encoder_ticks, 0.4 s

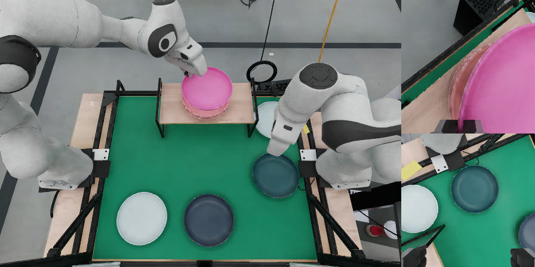R joints -1 -40 1 -159 1 119 -118, 35 -227 330, 0 0 -100, -91 41 0, 75. L joints 23 11 7 -121 -24 132 49, 318 65 258, -19 -21 -96, -63 -73 28, 5. Camera -269 16 1007, 40 0 -92, 0 -100 0
2032,1589,2060,234,2056,3406,710,75,2312,2172,2130,673,1779,3555,2601,5

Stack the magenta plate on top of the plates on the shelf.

2031,1598,2061,239,2055,3407,713,78,2313,2168,2130,669,1780,3553,2603,0
